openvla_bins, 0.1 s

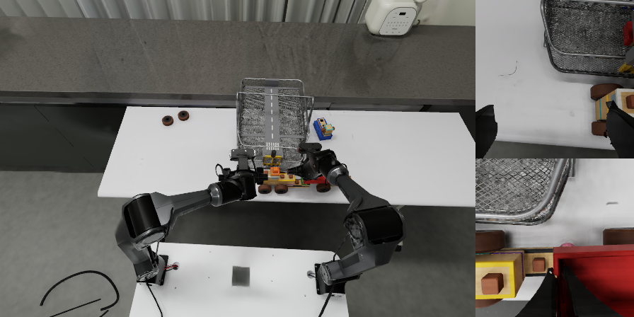R 250 63 958, 0 27 96, 100 -2 0, 4. L 17 52 888, 0 -10 100, 100 -2 0, 84. Camera 938, -1 -53 -85

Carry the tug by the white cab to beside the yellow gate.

129 128 129 128 128 128 0 128 128 128 128 128 128 215
